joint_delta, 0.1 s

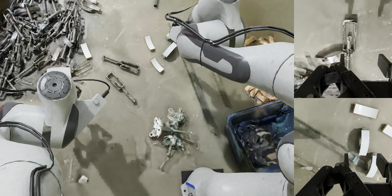R joints -9 5 19 -133 -5 140 51, 517 -211 143, 4 0 -100, 63 78 2, 49. L joints 2 -23 -30 -173 -21 153 -57, 287 203 88, 3 2 -100, -75 66 -1, 58. Camera 111 122 1046, 21 -20 -96, -5 -98 20

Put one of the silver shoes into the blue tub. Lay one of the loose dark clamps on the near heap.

R516634489573442531581501 L533633471528516585461501
